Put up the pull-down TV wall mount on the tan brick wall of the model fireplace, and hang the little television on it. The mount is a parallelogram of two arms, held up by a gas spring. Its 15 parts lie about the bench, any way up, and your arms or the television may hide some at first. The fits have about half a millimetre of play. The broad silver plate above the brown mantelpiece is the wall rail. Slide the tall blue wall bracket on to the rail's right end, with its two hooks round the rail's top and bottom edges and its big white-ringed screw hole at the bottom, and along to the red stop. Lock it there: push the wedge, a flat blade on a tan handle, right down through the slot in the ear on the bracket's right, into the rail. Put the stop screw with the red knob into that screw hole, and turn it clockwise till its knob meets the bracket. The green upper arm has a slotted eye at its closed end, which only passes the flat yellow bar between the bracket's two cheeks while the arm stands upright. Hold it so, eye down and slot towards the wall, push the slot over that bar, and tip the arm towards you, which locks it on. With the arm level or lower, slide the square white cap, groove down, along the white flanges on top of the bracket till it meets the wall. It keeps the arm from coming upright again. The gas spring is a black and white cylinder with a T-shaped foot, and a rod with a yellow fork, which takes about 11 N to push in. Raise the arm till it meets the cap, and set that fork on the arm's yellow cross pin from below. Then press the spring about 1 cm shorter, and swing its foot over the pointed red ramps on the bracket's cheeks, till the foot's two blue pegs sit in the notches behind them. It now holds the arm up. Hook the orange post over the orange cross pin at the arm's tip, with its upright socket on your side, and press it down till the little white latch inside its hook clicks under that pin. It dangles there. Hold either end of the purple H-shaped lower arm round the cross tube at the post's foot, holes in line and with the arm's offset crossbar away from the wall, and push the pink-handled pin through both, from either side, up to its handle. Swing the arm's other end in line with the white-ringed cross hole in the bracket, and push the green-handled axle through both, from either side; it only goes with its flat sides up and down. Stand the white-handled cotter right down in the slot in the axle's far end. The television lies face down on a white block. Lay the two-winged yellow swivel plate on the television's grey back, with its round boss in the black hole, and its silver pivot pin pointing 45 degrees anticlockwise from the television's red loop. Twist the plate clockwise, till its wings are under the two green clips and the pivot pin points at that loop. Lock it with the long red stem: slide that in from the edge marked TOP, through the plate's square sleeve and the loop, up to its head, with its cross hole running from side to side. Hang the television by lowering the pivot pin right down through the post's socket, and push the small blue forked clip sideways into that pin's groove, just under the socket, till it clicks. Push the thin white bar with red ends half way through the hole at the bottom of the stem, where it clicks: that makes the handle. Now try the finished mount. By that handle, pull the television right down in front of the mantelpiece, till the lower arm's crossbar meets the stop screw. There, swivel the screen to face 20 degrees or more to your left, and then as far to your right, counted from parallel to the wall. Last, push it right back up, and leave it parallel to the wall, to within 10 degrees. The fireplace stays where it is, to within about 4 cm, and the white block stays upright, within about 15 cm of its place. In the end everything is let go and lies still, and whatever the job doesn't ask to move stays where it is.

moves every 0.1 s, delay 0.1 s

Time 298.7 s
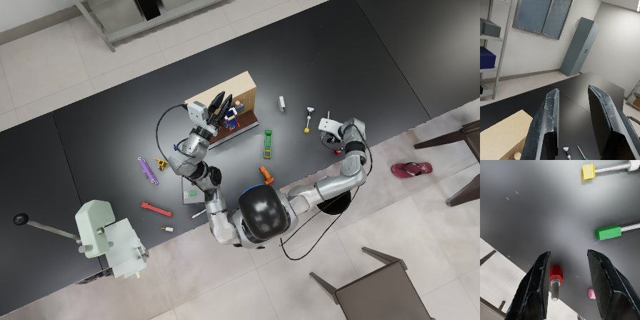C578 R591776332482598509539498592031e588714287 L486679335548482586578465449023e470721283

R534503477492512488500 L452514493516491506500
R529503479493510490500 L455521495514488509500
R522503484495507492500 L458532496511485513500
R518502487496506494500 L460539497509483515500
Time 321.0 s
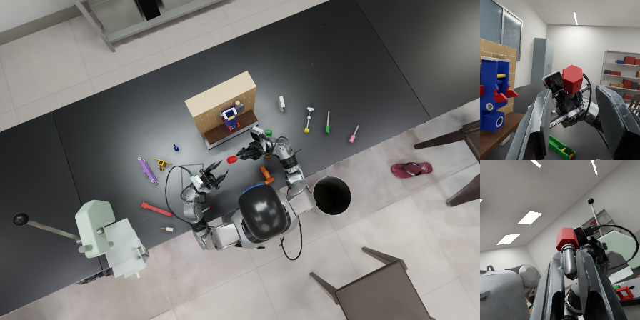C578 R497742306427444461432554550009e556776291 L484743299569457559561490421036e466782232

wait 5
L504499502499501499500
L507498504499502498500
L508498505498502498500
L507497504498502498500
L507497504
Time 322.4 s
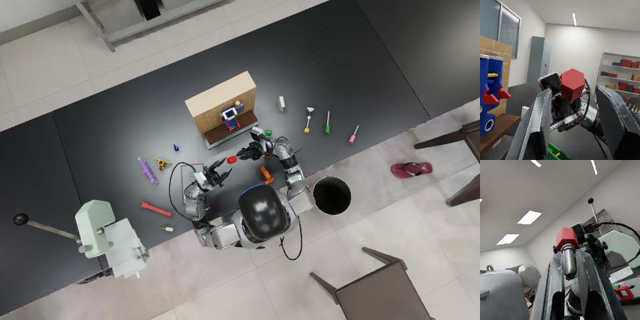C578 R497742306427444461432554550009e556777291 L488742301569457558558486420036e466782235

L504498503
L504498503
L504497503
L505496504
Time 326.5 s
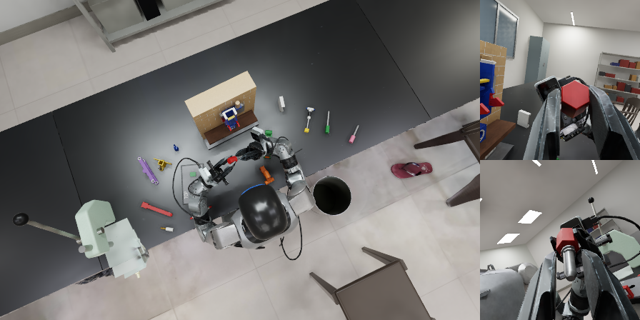C578 R498742306427444461432554550020e557776291 L492740304571458557557487419021e466782239

R515500525502504498500 L498508501509501522490
R515505525507508494500 L498511502510501527490
R513509525511512490500 L499513503510502529490
R514511526515516487500 L499513505511502530490
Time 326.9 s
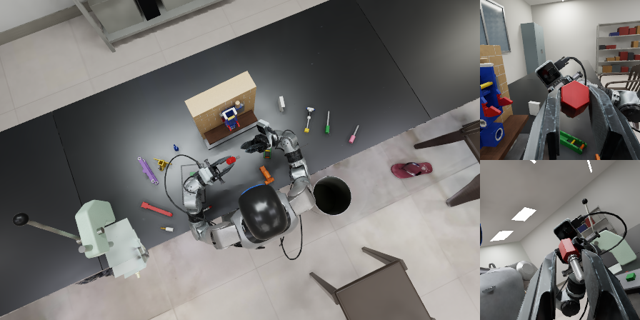C578 R503743314422450462437554556020e560772296 L491742304582473551555511417021e460778241

R514511528518518486500 L499514506511502530490
R515511529519519486540 L499514507511502530490
R516512529519519486540 L499514507510502530490
R517512529519519486540 L499514508511502530490
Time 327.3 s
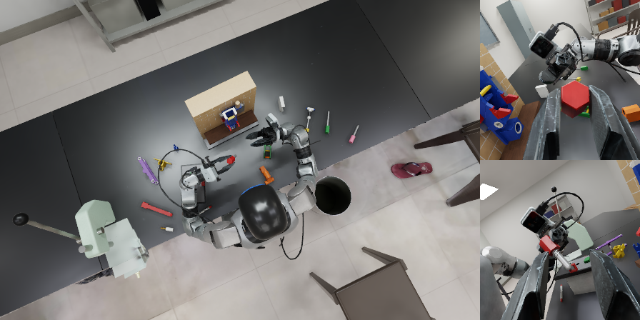C578 R507747322409472470459549577043e567768298 L491746305589498545542540419021e454773246

R517511530520520485529e521486499 L499515509511502530490
R517510529519519485517e520487498 L500515510511502530490
R516509527518518486506 L500514511511501530490
R513509524516516488500 L500514512511501530490
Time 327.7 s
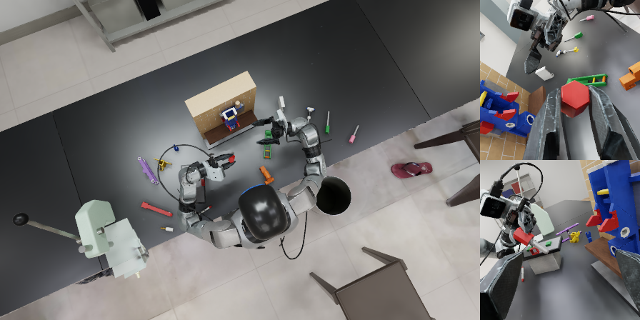C578 R513752332401496488487534593081e574764298 L493751308586527543517564425021e450767251

R514507524516515489500 L500514513511502530490
R513505521514513491500 L501514514511502530490
R513504519512512492500 L501514515512501530490e492478513
R511503516509510493500 L501514516512501530490e493478513
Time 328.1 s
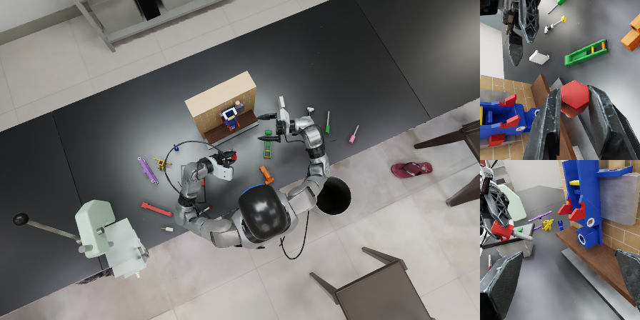C578 R515754337400507500502521598081e576762297 L494755312576548544492574433021e448762255

R510501514508508494500 L502513516512502530490
R508500511506506496500 L504513518512502529490
R508500509505505498500 L503513519512501530490
R507499507503504499500 L503512520512501530490
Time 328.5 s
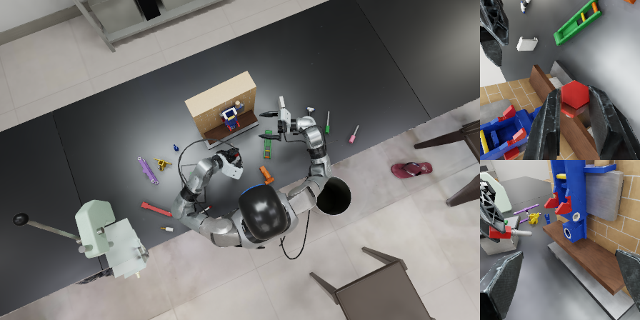C578 R517756340401513507508515599081e577762296 L497760316557566549462574444021e447755261

R506498506503503499500 L503511520513501529490
R505498505502503499500 L502510520512500527490e508483520
R505498505502503499500 L501508520511500525490e508482519
R505498505502503499500 L502506519510499521490
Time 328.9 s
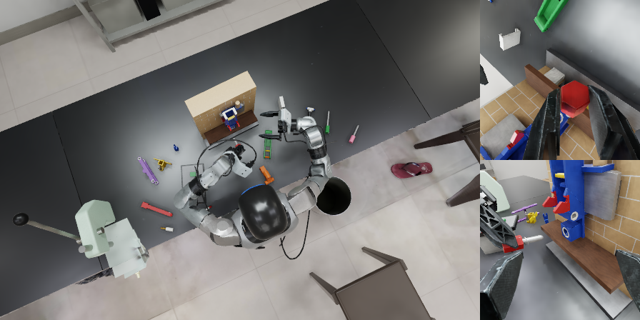C578 R517756340401513507509513599081e577762296 L500766321534576556435562455021e450751269

R505498505501503499500 L503506517509499517490
R505498505501503499500 L499502518508498513490
R505499505501503499500 L497498519507498510490
R506498505502503499500 L494494517505498506490e502486506
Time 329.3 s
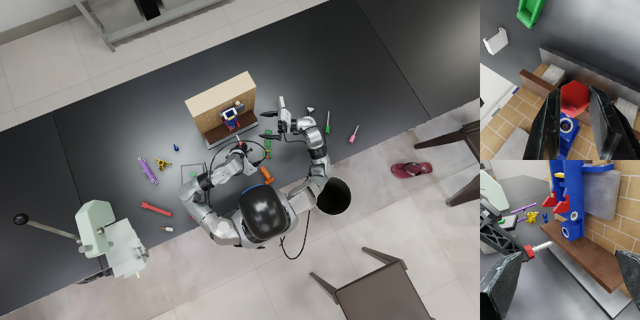C578 R517756340401513508510513599081e577762296 L502770325520577561423551461021e454748274

R506498505502502500500 L493492514504499503490e499486503
R505498504 L495492510503499500490
R505498505502503499500 L498493507502499498490
R505498505501503499500 L499491506503499498490
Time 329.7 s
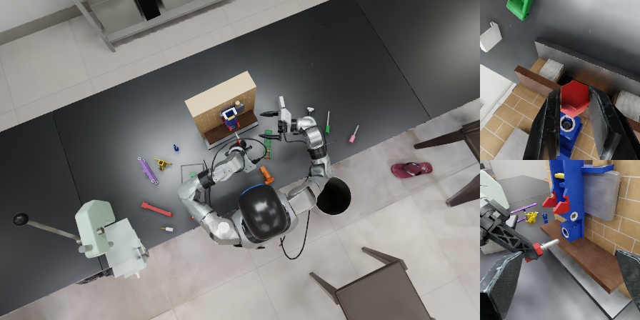C578 R517756340401513508509513599081e577762296 L501771327516577562421547462021e454746275

R505498505501503499500 L499490505503499499490
R506499505 L498490506503498499490
R505498505 L498490506503498499490
R505498505 L498490506504498499490
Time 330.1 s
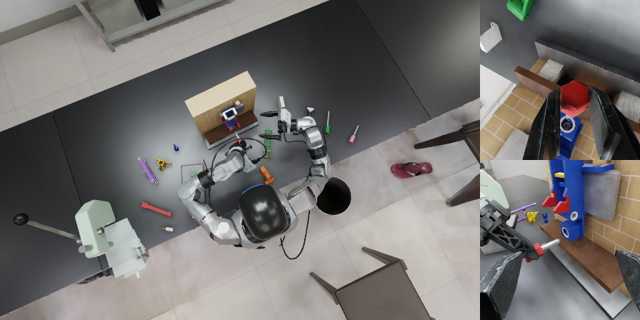C578 R517756340401513508510513599081e577762296 L501771328516577562421548462021e454746275

R505498505 L499490506504499499490
R505498505 L499490505503499499490
R505498505 L499490505503499499490
R505499504 L499490505503499499490
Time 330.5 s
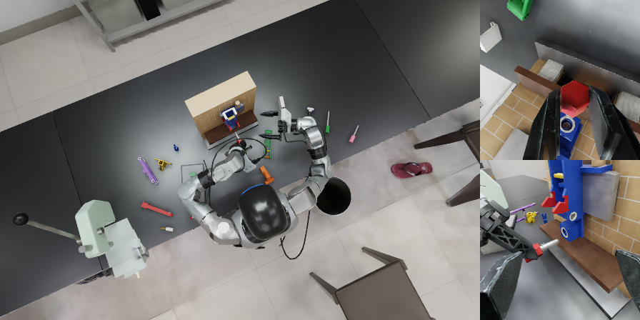C578 R517756340401513508510513599081e578762296 L501771327516577562421548462021e454746275

R504499503 L498490506504498499490
R504499503 L498490506504499499490
R504499503 L499490506503499499490
R504499503 L499490506503499499490
R504499503 L499491506503498499490
R504499503 L499490506503498499490
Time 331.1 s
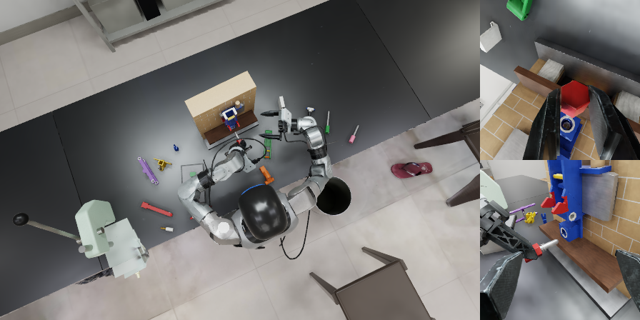C578 R517755340401513509511513599081e578762296 L501771328516577562421548462021e454746275

R504500503 L499490506503498499490
R502500503 L499490505503499499490
R501500502 L499490506504499499490
R501500502 L499490506504499499490
